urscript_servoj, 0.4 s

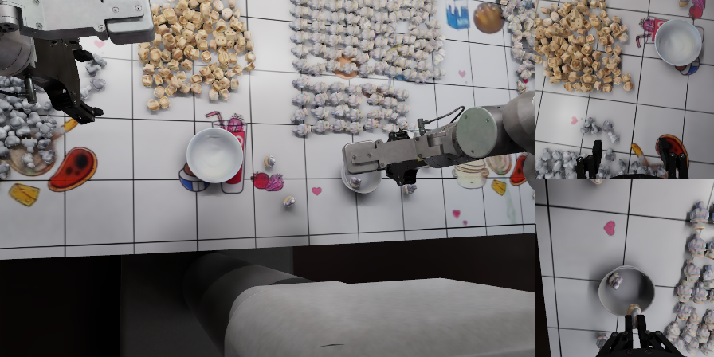R joints 38 61 -67 -126 -24 54 79, 253 -213 78, -1 -1 -100, 99 13 -1, 7. L joints -56 81 70 -111 -28 29 -59, 339 264 136, 8 -42 -90, -98 -19 0, 69. Camera 149 199 707, 11 -30 -95, -2 -95 30
servoj([0.6661, 1.0619, -1.1717, -2.1953, -0.4174, 0.9366, 1.3838]) # right
rq_move(230) # right
servoj([-0.9719, 1.4209, 1.2256, -1.9364, -0.4827, 0.5146, -1.0377]) # left
rq_move(4) # left

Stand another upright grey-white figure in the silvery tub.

servoj([0.7437, 1.0242, -1.2317, -2.1728, -0.4104, 0.9385, 1.3898]) # right
rq_move(243) # right
rq_move(1) # left
